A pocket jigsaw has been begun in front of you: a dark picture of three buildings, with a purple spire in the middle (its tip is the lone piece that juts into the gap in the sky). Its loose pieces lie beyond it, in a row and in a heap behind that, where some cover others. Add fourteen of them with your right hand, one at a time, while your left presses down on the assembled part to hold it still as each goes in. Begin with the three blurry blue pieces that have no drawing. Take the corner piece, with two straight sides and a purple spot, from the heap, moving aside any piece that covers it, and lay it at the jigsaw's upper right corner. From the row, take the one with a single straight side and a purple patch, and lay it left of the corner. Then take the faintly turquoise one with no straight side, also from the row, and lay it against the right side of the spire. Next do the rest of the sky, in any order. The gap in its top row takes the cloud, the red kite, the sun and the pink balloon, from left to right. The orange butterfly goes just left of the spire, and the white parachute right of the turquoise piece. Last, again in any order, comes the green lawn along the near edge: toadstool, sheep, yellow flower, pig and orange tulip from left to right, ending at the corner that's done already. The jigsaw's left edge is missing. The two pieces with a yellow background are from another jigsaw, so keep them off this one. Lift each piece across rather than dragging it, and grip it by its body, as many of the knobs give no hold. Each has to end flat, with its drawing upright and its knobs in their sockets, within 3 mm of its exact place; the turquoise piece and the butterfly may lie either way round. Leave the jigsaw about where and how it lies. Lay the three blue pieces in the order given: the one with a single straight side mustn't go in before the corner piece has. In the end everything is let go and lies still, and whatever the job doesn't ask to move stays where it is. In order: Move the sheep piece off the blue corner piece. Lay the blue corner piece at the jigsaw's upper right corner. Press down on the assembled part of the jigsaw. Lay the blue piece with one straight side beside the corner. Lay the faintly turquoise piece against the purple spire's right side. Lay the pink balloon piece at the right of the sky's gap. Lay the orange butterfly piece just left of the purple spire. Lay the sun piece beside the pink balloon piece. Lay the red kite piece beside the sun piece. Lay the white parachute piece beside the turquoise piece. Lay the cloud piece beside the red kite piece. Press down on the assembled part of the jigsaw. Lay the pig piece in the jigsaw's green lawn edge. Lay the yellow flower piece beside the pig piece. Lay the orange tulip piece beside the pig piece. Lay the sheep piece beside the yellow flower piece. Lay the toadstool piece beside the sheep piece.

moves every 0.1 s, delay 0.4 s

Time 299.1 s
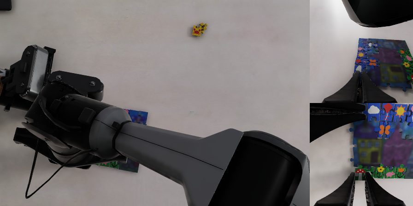C571 R479707294501600499598499482013 L483707314590544491491499400001

R499497500
R499498501
hold
hold
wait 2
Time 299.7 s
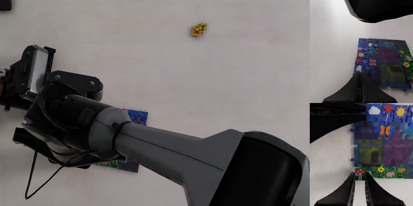C571 R479707294501600500599499483013 L483707314590543491491499400001

R500501499
hold
R500503499500501499500
R500504498
R500504498
R500505498499502499500
R500506498
R500506498
